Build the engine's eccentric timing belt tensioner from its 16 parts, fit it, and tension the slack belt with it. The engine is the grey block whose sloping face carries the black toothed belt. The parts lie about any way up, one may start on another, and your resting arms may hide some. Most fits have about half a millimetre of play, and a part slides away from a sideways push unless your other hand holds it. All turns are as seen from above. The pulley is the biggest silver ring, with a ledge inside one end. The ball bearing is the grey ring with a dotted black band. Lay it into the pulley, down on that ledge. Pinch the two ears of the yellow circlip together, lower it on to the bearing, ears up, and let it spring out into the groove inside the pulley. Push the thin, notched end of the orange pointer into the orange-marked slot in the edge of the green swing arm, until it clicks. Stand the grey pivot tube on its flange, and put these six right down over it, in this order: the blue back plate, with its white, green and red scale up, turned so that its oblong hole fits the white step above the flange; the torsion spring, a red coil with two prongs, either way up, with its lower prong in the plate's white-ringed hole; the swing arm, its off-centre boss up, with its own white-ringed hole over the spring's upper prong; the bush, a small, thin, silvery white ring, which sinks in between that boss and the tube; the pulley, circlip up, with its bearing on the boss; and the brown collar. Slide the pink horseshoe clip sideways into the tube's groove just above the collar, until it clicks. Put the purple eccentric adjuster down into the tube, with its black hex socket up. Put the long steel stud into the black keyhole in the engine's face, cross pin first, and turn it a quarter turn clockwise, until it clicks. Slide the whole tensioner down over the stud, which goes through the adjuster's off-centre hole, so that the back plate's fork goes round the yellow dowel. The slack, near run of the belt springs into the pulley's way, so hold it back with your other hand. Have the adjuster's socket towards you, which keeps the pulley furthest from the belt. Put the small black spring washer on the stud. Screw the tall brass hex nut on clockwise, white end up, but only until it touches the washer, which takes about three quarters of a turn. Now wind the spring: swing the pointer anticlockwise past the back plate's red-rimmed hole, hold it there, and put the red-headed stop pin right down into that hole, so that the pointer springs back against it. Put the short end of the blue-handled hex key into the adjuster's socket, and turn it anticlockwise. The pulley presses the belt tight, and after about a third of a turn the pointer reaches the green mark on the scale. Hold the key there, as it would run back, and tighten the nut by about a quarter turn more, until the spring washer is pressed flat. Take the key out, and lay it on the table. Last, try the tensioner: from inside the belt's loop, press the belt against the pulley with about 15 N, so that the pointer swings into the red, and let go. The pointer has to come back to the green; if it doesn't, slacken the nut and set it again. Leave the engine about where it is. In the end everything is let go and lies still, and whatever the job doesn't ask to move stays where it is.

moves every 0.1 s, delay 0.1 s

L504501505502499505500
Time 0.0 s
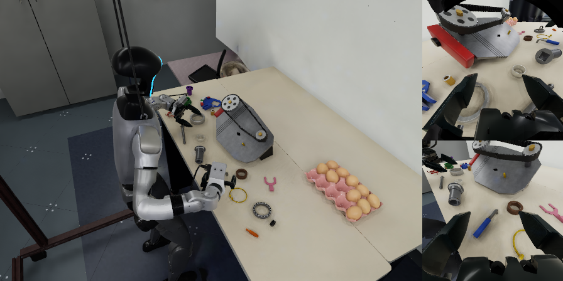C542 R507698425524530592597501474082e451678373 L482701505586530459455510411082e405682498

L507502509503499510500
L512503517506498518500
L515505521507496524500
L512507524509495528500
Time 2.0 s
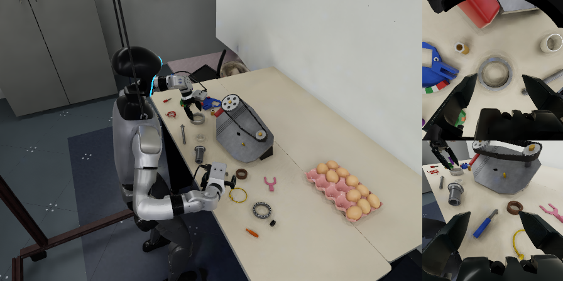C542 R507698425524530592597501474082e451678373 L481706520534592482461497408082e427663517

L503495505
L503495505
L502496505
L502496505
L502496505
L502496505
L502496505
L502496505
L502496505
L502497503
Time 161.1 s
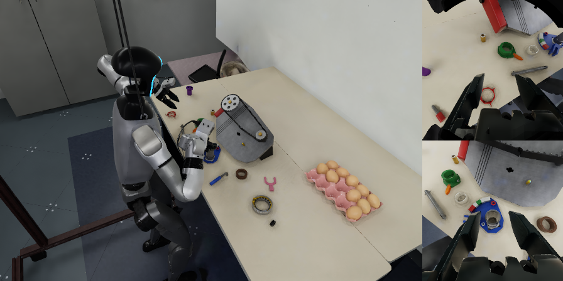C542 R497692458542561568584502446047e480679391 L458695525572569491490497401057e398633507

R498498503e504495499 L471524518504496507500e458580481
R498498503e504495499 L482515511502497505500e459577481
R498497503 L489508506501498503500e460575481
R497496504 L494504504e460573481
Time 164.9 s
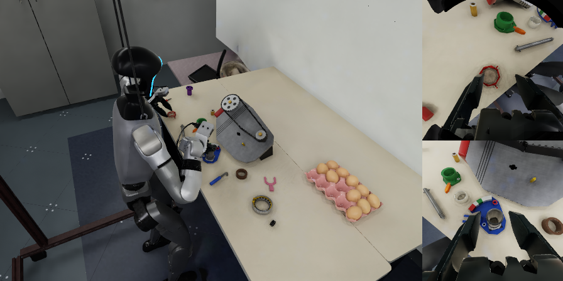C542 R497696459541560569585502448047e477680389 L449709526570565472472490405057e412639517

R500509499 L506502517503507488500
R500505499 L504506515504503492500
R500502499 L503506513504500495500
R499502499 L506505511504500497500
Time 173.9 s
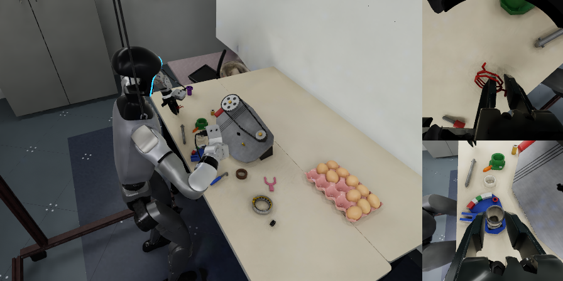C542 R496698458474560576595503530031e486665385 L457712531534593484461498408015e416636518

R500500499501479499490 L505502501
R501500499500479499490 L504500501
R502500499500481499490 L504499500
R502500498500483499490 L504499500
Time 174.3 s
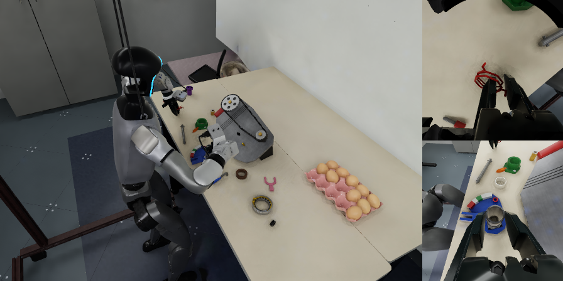C542 R495698458456559568585503553031e490665389 L457713531532594486461499408015e417637518

R502499498500485499490 L504499500
R502499498500486499490 L504499500
R502499499500487499490 L504499500
R502499499501488498490 L504499500
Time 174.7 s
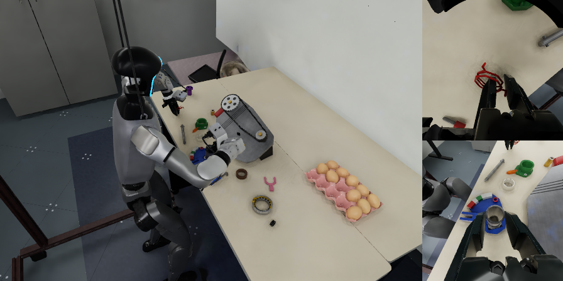C542 R495698458443559558573504568031e492665395 L457713531532594486461499408015e417637518

R503499499501492498490 L504499500
R503499499501497499490 L503498501
R503499500 L503498501
R503499500 L502499500
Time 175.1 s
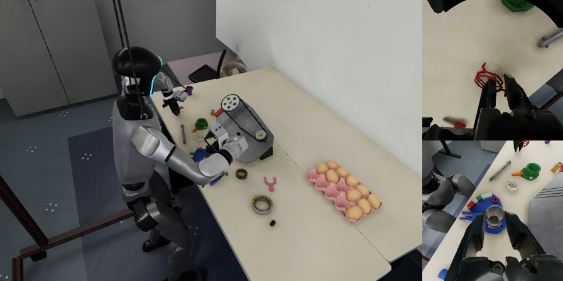C542 R495698458438558553567503574031e493665398 L458713531533593486461500408015e417637518

R502499500 L502499501
R502499500 L502499500
R502499500 L502499500
R503499500 L502499501
R503499500 L502499501
R502499500 L502499500
R502499500 L502499500
R502499500 L502499500
R502499500 L502499500
R502499500 L502499500
R502499500 L502499500
R502499500
R502499500
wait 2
R502499500500500499515 L499500498500500500514
R502499500500500499515 L498500497500500500508
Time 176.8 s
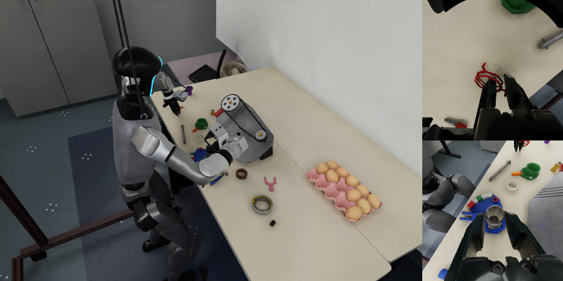C542 R495698457439559553567503574032e493665398 L458713531533593486461500408017e417637518

R501499500500500499513 L497500495500500500513
R500498501 L497500496500500501506
R499498501 L497500497
R498498502e503494501 L498500499
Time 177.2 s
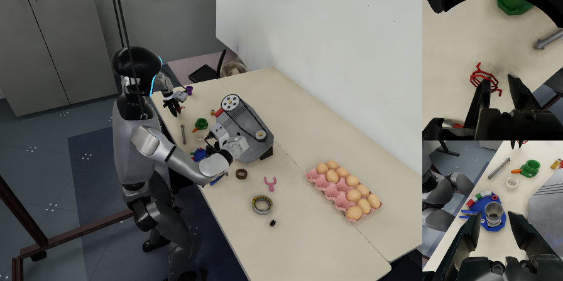C542 R496698457440560553568503573045e493664397 L458713529533593485460499408029e417637518

R498498502e503494501
R497497502
R497498502
R498497501
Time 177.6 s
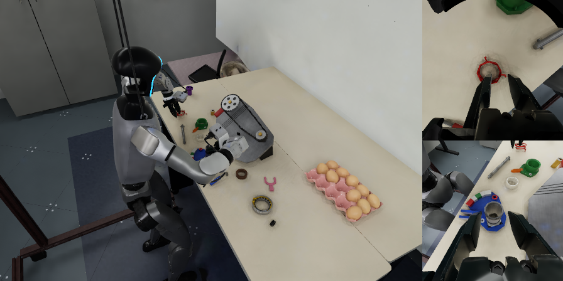C542 R496699457440560553568503573045e493663397 L458713529532593485460499408029e417637518

R499497501
R499497502
R498497502
R498497502
R498497502
R498497502
R498497502
R498497502
R498497502
R498498502
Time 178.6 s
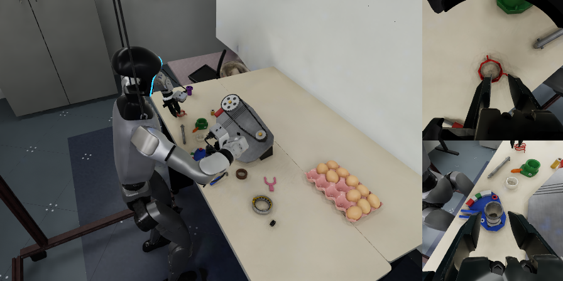C542 R496698457440560553568502573045e493663397 L457713529532594486460500408029e417636518

R499498501
hold
hold
R499500501500505500500 L499494500
R498500502500510500500 L498487501
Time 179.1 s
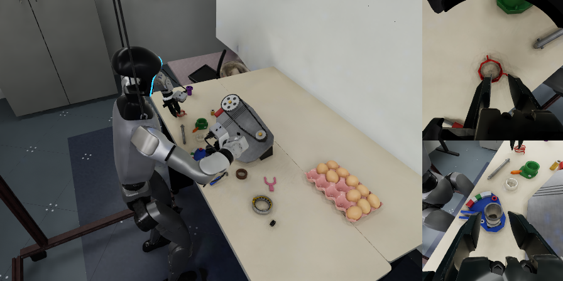C542 R496698457440560554568502573045e493663397 L457712529532594486460500408029e416636518

R497500502500517501500 L498483501
R498500502500522501500 L499482500
R498499502501525501500 L499484499499498496534
R498499502501525500500 L501485500499495492534
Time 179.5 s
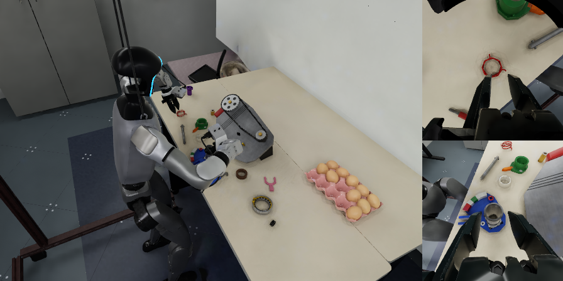C542 R496698458456560567584503554045e491662390 L456706530534593487462501407043e412634516

R499498502501525500500 L505488499498490483520
R500498501500525500500 L509489499497486477500
R500498501500524500500 L509491499496483472500
R499499500500523500500 L509490500495482471500
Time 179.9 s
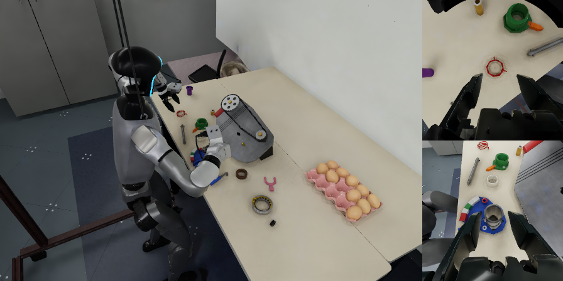C542 R496698458475560576596502529045e487662384 L457702531552585492474506404063e407633513

R499499499500521500500 L509493501495478473500
R500500498500519500500 L508497503495474476500
R500500499499516500500 L506506504494471485500
R500500499499514500500 L505511505494469491500
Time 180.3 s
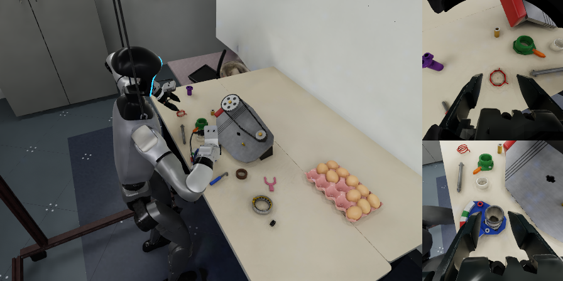C542 R496698458495560580600502504045e484663381 L461701532576565506502506400063e406633513

R499501499499508500500 L502512504494474497500
R499502498500504500500 L499511503495479499500
R499502498 L497508502496488500500
R498502499 L497505500498494500500
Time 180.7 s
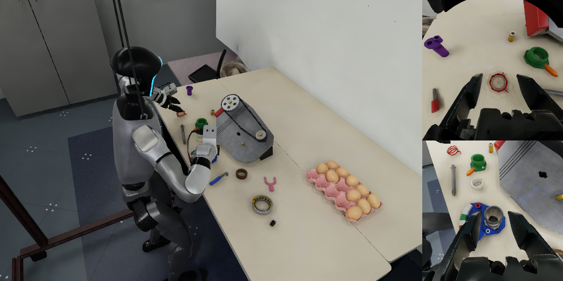C542 R496698458503560580600502494045e484664381 L462703533576561524530501405063e409635515

L497503500
L498503499
R499501499 L498503498
R499501499 L498503498
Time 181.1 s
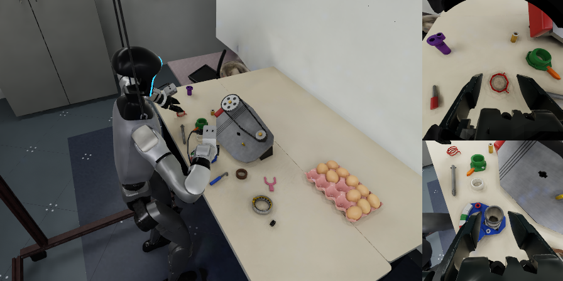C542 R496698458503560580600502494045e483665381 L462704533575560526533500406063e410635516

L498503498
L498503498
R499502499 L498503498
L498503498
L498503498
L498503498
L498503499
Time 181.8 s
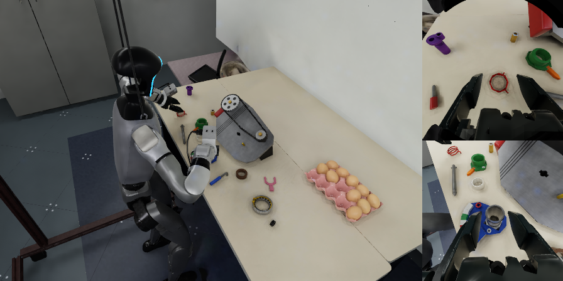C542 R495698458503560580600503494045e483665380 L462704533575561526533500406063e410636516

L499502500
hold
hold
hold
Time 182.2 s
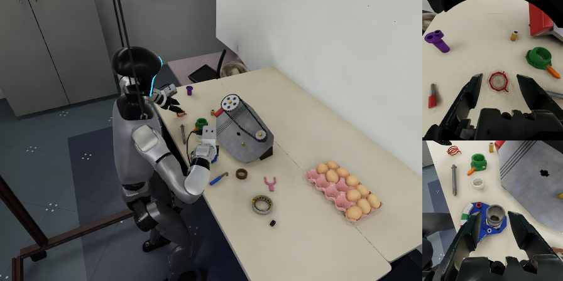C542 R495698458503560580600503494045e483665380 L462704533575561526533499406063e411636516

L499507500
L499513499
L498515501
L498513504501498500500
L499510505
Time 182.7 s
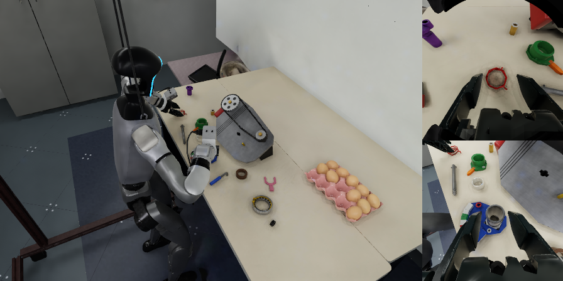C542 R495698458503560580600502494045e483665380 L462709531575562524532498405063e415639518

L499508505
L499504504e497506500
L499501504e494503499
L504496503
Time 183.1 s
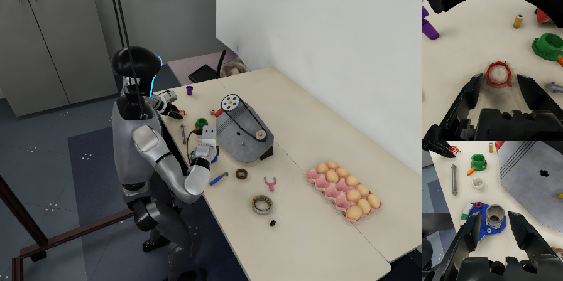C542 R495698458503560580600502494045e483665380 L460713532573563526535498406063e417641519

L505497501
L501497501
L500499501
L500498501
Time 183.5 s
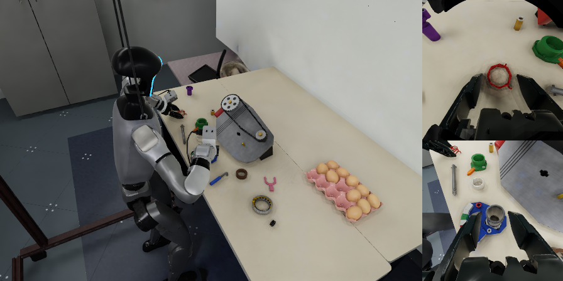C542 R495698458503560580600502494045e483665380 L462712532574562526535498406063e416642519

L500499501
hold
hold
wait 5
R500500500500500500460 L499499501500500500460
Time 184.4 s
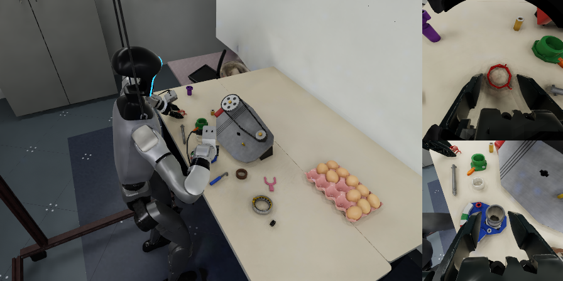C542 R495698458503560580600502494045e483665380 L462712532574562526534499406063e416642518

R500500500500500500460 L500499501500500499460
R500500500500500500469 L500500501500500500460
R500500500500500500470 L500500500500500500460
R500500500500500500470 L500500499499500500460
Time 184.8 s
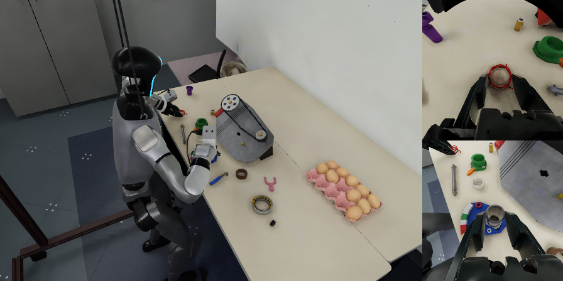C542 R495698458503560580600502494031e483665380 L461712533574562526534499406043e416641518

L501500499499500500460
hold
hold
hold
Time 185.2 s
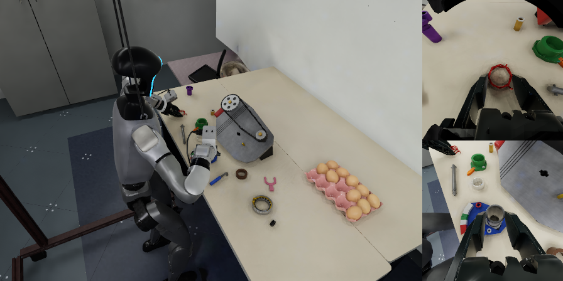C542 R495698458503560580600502494031e483665380 L461712533574562526534499406043e416641518

hold
R500500500500494500490 L500493500
R500499500500488500490 L500486500
R502499499499482500490 L500480499
R503499499499480499490 L501479495
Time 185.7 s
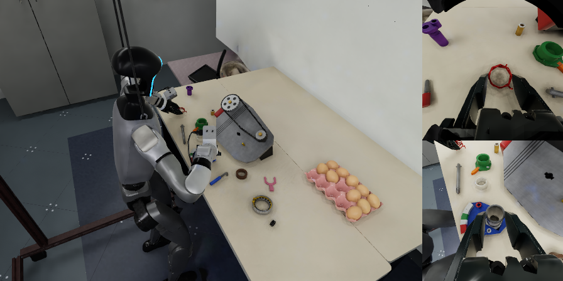C542 R495698458495560580600503504031e484664381 L461708534574561528536500407043e413639517

R504500499500478499490 L501481494
R503500499500478499490 L501484494
R503500499500478499490 L502491494
R503499499500478499490 L502496496
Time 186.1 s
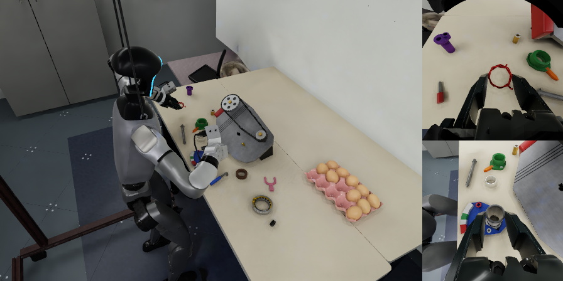C542 R495698458471560575594503533031e487663385 L461701534573562528536499407043e408634514

R504499499500478499490 L503500496
R504499499500479499490 L502499498
R504499499500480499490 L502499498
R504499499500481499490 L502499498
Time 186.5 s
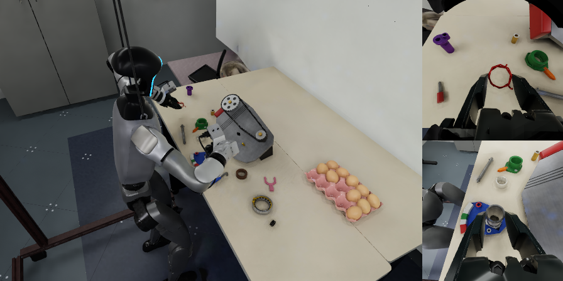C542 R495698458455559566584503555031e490663390 L461701533573562527535499406043e407633513

R504499498500484500490 L502499499
R504499498500486500490 L502499499
R504499498500487499490 L502499499
R504499499500487499490 L502500499
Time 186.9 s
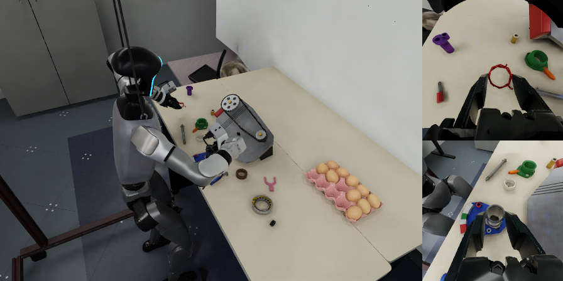C542 R495698458441559556570503571031e493664396 L461701533574562527535499406043e407633513

R504499499500492499490 L502500499
R504499500
R503498500
R503498500
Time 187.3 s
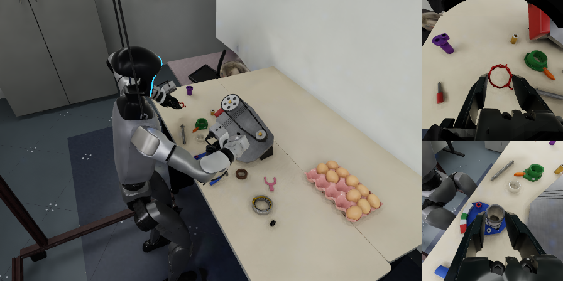C542 R495698458436559550563502578031e494664400 L461701533574562527535499406043e407633513

R503498500
R503498500
R503498500
R503498500
R503498500
R503498500
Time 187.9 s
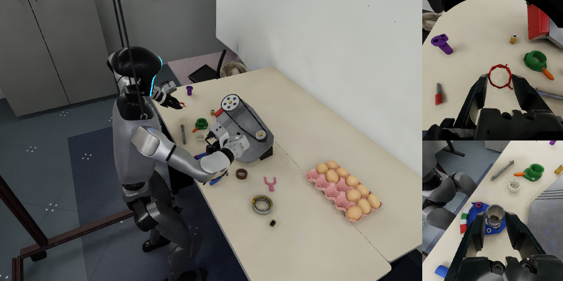C542 R495698458436559550563502578031e494664400 L461701533574562526534499406043e407633514

R503499500
R502499501
hold
hold
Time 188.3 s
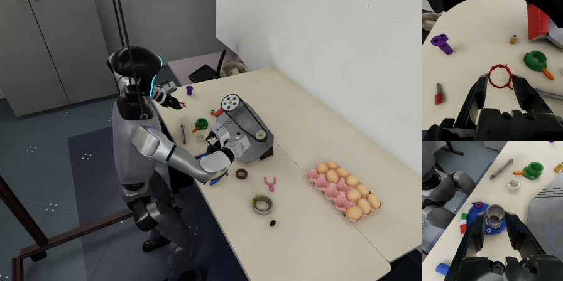C542 R496698457437560550564503577031e494664400 L461701533574562526534499406043e407633514

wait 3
R500499501501500500518
R500499501501500500518
R500499501500500500515
hold
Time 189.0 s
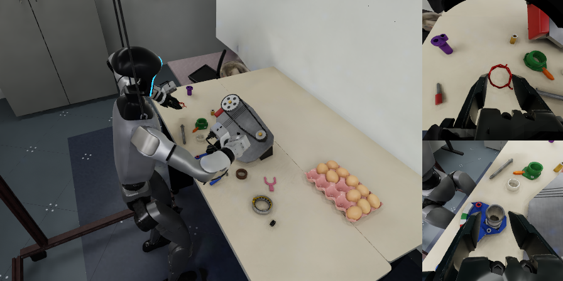C542 R496698457437560550564502577046e494664400 L461701533574562526534499406043e407633514

hold
hold
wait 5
R499489500 L506496492501503500490
R499478500 L512492484501507501490
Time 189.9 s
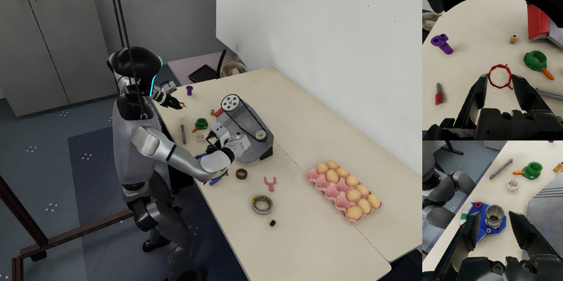C542 R496698458437560550564503577047e494663399 L462701533574562526534499406043e407633513

R501470496504507504500 L523484468501514502490
R504468491508515508500 L531479458501518503490
R507475485510524510500 L537475448502522504490
R509481482511528510500e481490458 L539474444502524505490
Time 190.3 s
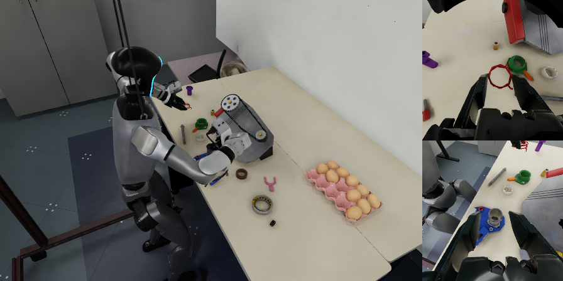C542 R498689455441555559572503569047e493660393 L471695522576563515518501402043e407632513

R513489478509531507500e476487458 L539476439502525505490
R515493476507532505500 L537478438501525505490
R516499472503533502500 L529488434502526505490
R518502469500533500500 L522496433502525505490
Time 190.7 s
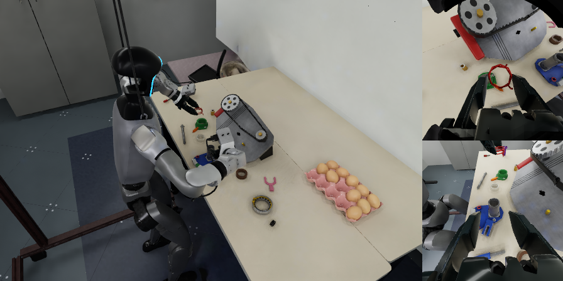C542 R503688443470547583595507531047e483654377 L487686497574567489482504402043e419634517

R518507468497531497500 L517504431502525505490
R517510468495528496500 L515506432502524504490e561517498
R514511473495522496500 L513506441502521503490e555519492
R511511479496517496500 L514502450502517501490
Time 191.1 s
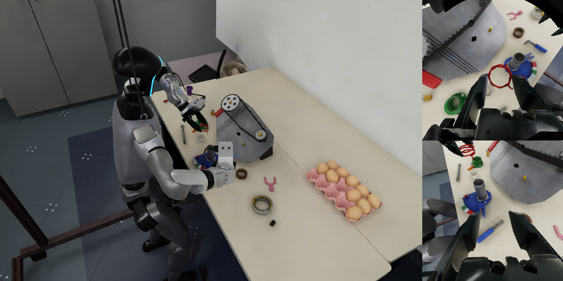C542 R508693431501554584600505496047e476645370 L491690471561572467450502413043e439638517

R507506489498510497500 L514499464503513499490
R503503493498504499500 L511501473502509500490
R501502496 L510505487501504500490
R500503496 L508508493
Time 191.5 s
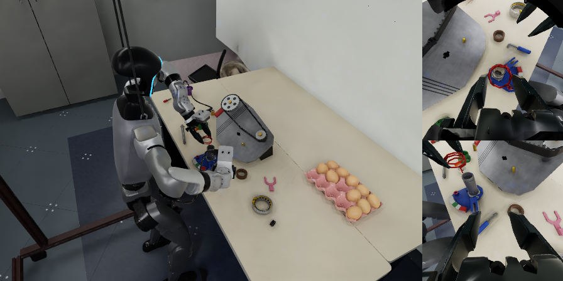C542 R510694429509555583599502489047e474643369 L494692460556573460440503420043e450643513

R501503496 L506505498
R501503496 L505499499
R501502496 L504496499
R500503496 L503496499
